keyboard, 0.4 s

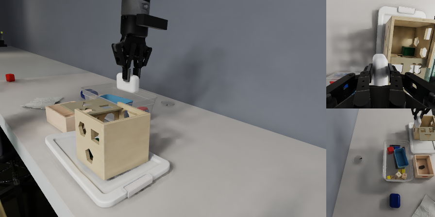R -85 116 627, -4 100 -6, -64 -7 -77, 28. Camera 348, 2 32 95, 100 -6 0

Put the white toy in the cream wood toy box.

> a12 f3 s89 i1 e4 l2 x28
